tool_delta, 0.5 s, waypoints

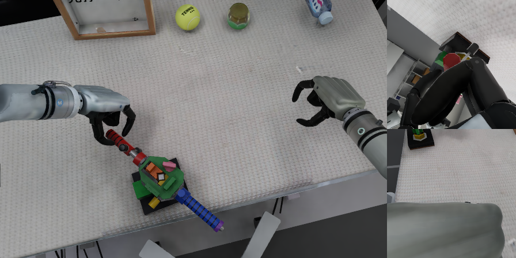R 242 686 281, -70 71 -7, -10 0 100, 42, tips -18 92 116, -33 128 136, -29 87 77, -41 86 60, -60 81 54. L -158 662 204, 36 63 -68, 58 42 69, 28, tips 17 94 112, 42 117 138, 36 84 80, 49 85 63, 64 81 53. Camera 770, 0 95 32, 100 0 0

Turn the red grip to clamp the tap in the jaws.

R500500500500500500506t500501499i500499500 L504498504508500493472t499501497i499496498l500500500
